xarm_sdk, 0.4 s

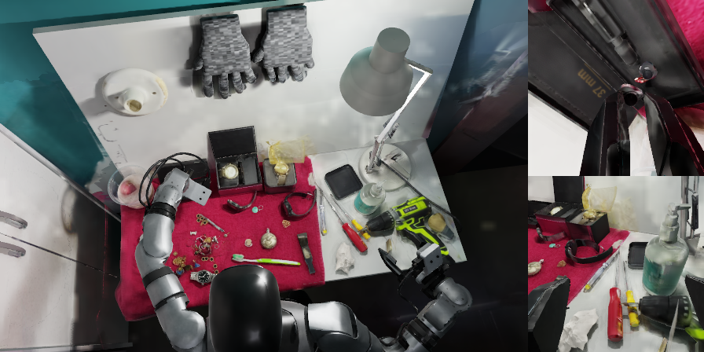R 164 -348 173, 84 48 -26, 47 -88 -9, 80. L 421 196 61, 33 15 -93, -81 55 -20, 14. Camera 3 -24 1089, 38 -3 -93, -11 -99 -2
right.set_servo_cartesian([163.6, -347.5, 172.8, -161.2, -74.0, 10.0])
right.set_gripper_position(850)
left.set_servo_cartesian([421.2, 196.3, 60.8, -167.8, 18.0, -120.5])
left.set_gripper_position(154)

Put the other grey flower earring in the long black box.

right.set_servo_cartesian([163.7, -347.5, 172.9, -161.2, -74.0, 10.1])
left.set_servo_cartesian([415.7, 237.2, 45.1, -168.2, 19.6, -119.6])
left.set_gripper_position(0)
